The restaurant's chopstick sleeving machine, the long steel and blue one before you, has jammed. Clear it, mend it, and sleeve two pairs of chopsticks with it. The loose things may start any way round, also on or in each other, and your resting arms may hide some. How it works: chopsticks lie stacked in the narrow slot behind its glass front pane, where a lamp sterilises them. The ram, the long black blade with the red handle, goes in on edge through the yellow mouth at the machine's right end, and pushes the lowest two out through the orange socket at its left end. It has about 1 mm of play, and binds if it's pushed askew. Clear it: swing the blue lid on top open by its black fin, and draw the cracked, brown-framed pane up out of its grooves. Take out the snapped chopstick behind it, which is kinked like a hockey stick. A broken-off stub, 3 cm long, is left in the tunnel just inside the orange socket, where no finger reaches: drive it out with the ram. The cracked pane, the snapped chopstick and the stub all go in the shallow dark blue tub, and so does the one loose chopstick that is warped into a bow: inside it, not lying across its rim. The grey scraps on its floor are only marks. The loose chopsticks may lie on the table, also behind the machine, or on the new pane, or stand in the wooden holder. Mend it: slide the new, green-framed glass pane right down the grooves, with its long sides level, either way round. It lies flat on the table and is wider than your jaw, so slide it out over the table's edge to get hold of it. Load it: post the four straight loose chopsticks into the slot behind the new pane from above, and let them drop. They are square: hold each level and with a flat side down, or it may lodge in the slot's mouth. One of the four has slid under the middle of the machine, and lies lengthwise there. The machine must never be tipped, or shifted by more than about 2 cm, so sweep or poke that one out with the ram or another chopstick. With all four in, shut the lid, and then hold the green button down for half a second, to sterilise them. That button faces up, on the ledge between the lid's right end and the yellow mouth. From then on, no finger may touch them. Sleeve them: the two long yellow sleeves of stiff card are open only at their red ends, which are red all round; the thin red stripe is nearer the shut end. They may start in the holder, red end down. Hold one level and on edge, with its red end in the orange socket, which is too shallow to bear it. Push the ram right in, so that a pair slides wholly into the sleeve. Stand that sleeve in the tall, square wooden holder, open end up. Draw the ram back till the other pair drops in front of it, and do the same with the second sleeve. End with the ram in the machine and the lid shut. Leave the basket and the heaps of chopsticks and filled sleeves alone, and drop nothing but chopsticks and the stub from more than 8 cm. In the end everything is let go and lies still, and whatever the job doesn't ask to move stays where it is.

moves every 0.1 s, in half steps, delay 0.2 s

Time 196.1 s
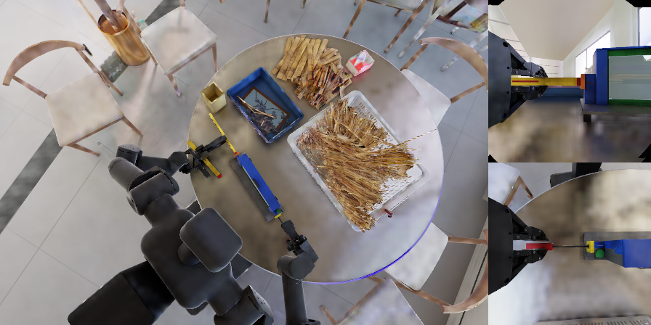C578 R555844231494599509584500554020e543766146 L477843355583501555500600499022e381770304

R487498523500500500500
R491498516
R490498518
R490496518
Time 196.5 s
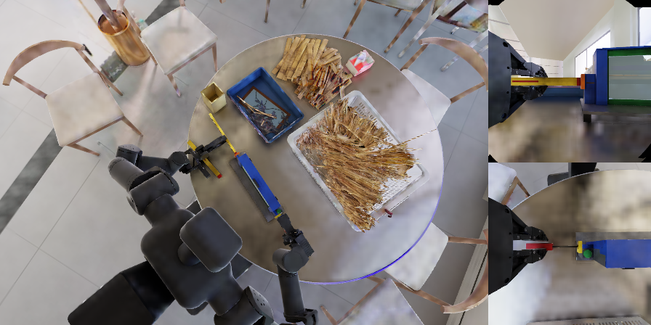C578 R553844236494599509584501554020e543769151 L477843355583501555500600499022e381770304

R490496518
R490496520
R489496522
R489496522
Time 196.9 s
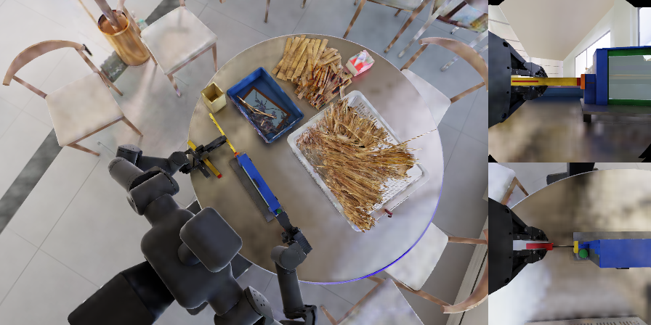C578 R551844238494599508584501554020e543771154 L477843355583501555500600499022e381770304

R489496522501500498500
R487496521
R486496525502496501500
R486498525
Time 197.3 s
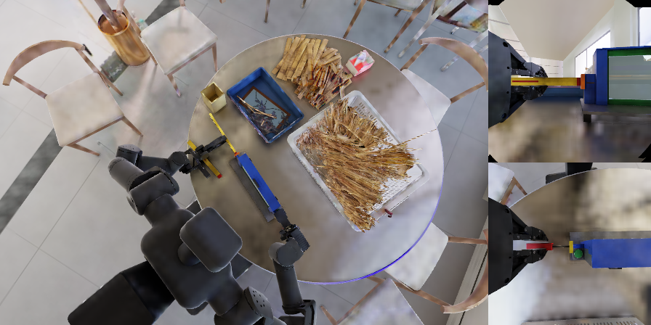C578 R549844241495600508584500554020e544772157 L477843355583501555500600499022e381770304

R486498525
R486496525
R487496523
R490498518
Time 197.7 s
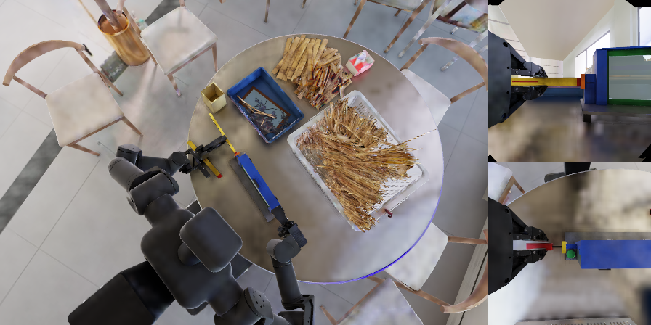C578 R547844244494600508584500555020e544774161 L477843355583501555500600499022e381770304

R491498516
R492496514
R492496514
R494498515
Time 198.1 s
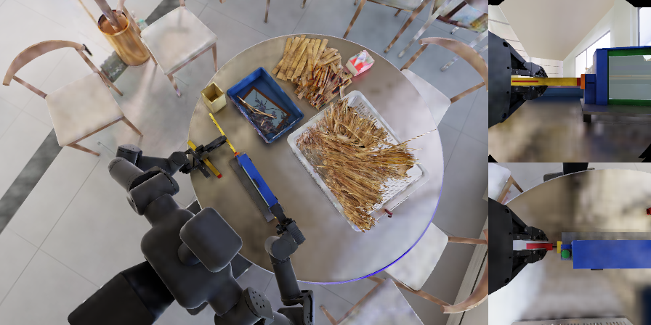C578 R546844246494600508584500555020e544775163 L477843355583501555500600499022e381770304

R491498516
R492496514
R492496514
R495498511
